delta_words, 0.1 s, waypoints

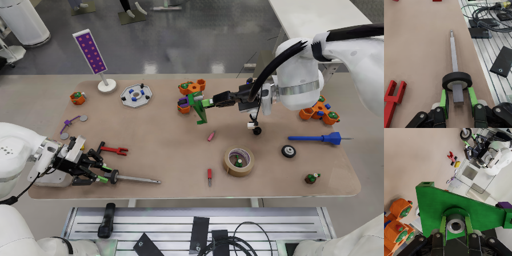R 41 531 458, -95 30 0, -26 -82 -51, 30. L -320 687 266, 79 60 -15, -7 -16 -98, 35. Camera 721, -2 83 56, 100 2 0

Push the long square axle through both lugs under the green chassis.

R right 0 tipaway 0 close 30 L tipaway 0 close 35
